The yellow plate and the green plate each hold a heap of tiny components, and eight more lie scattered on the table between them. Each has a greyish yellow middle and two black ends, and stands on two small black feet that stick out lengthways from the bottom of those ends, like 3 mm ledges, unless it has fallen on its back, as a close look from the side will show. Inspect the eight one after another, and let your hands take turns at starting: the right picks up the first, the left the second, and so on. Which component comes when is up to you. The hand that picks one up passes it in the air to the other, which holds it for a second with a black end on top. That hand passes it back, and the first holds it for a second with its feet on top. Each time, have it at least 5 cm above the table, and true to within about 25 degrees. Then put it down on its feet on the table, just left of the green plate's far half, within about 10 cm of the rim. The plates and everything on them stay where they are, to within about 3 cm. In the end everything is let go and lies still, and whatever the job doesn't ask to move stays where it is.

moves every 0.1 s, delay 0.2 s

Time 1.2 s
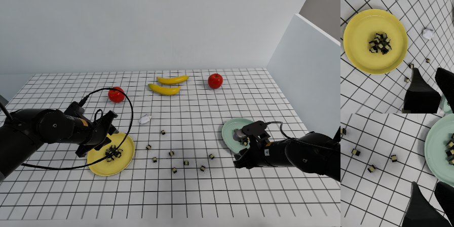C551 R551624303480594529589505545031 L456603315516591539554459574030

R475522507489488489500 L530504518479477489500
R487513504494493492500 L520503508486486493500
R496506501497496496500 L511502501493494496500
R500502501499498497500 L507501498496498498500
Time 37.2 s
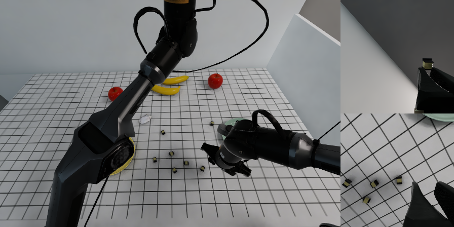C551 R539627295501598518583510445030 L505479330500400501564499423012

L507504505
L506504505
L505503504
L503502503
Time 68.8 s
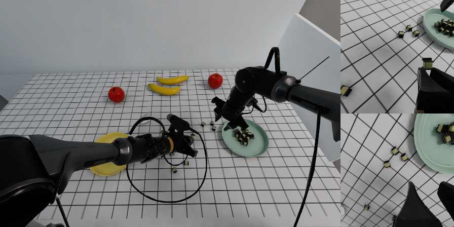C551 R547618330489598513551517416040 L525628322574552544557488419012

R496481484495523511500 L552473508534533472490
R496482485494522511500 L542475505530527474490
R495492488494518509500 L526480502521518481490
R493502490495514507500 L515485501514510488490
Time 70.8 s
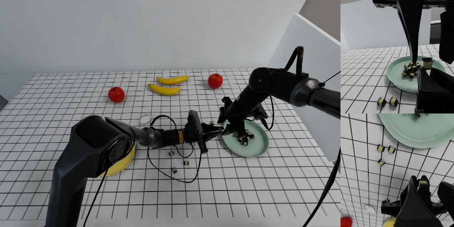C551 R545617324479597510516514402040 L544621326598505518517514402012

R500500500500500500460
R500500500500500500460
R500500500500500500476
R500500500500500500489
R500500500500500500489
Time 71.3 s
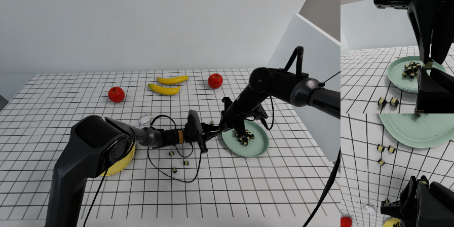C551 R545617324479597510516514402012 L544620326598505518517514403012

R500500500500500500489
L500500500501500500540
L500500500501500500540
L500500500500500500530
L500500500500500500510
hold
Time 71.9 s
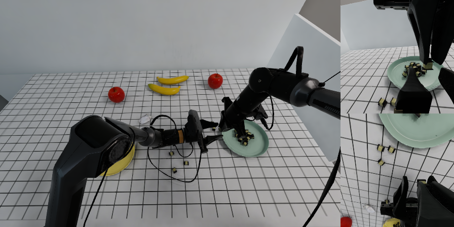C551 R545617324479597510516514402012 L544620326598505518517515403051

hold
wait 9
L500500500500500500460
L500500500500500500460
L500501500500500500464
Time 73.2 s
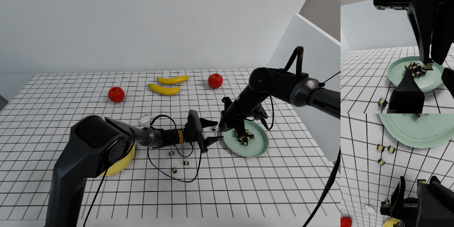C551 R545617324479597510516514402012 L544620326598505518517515403027

L500500500500500500483
L500500500500500500489
L500500500500500500489
L500500500500500500489
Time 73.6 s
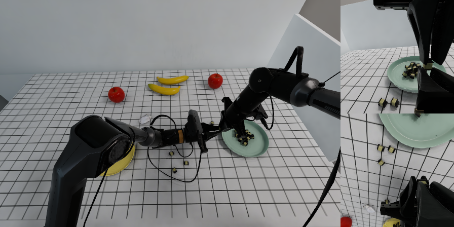C551 R545617324479597510516514402012 L544620326598505518517515403012

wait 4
R500500500500500500519
R500500500500500500519
R500500500500500500513
hold
hold
hold
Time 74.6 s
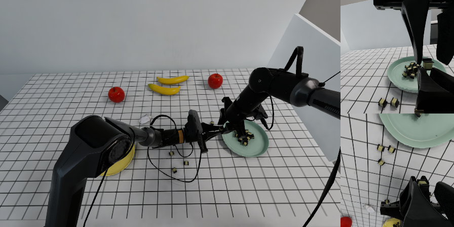C551 R545617324479597510516514402030 L543620326598505519518515403012

R502492499 L494500500
R504484499 L487500500500500502490
R504479498 L465492503503498503490
R504475498 L445486505506497504490
R505481499 L459461522512493497490
R505488500 L481438538517491490490
R504492502 L504420542518491484490
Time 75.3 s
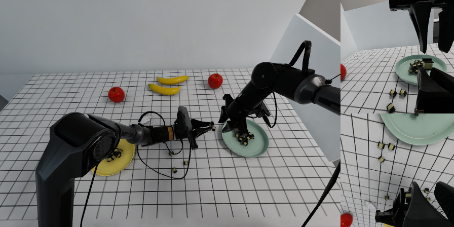C551 R545612323478597510516513402030 L530613331597504524523522405012

R504493502 L514409543518491479490
R503493502 L516404537516492476490
R503495501 L518402528515494475490
R501498499502496500500 L516403517513496474490
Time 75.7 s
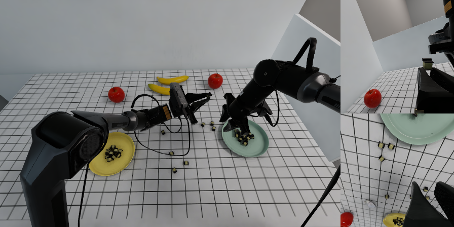C551 R546611323478597510516514402030 L533579347590473533541537417012

R500501497503492499500 L513405511511497473490
R497506487506476496500 L506405503509499472490
R494511478509461494500 L502405497508500471490
R491515470511446492500 L494406488507502470490
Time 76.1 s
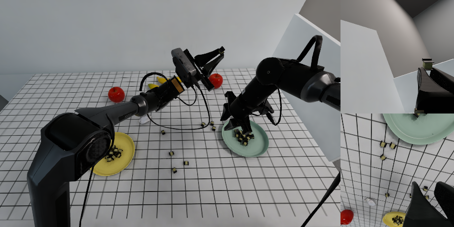C551 R546610321478597511529517406030 L536544351575440529557535425012

R490516468513439492500 L489408482507504469490
R490517466514435492500 L480413476506506468490
R491517466514434492500 L474416471506508468490
R492517466514434493500 L466423465505510467490
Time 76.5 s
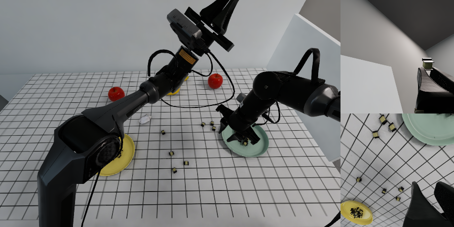C551 R543614310479597509581523446030 L530510344548414517565521427012

R492516467514434493500 L461427461505512467490
R493517467513433493500 L461442464504512471490
R493516468513433493500 L464456469503512475490
R494516468513433494500 L479477483501509485490
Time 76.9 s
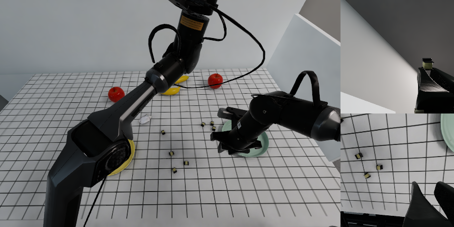C551 R541618300479598507598520509030 L517486331516401505563506422012

R495516468512433494500 L492491493499506492490
R495516468512433494500 L504502502498504498490
R496516468512434494500 L509506505497503501490
R497514473510441495500 L511507506497502502490
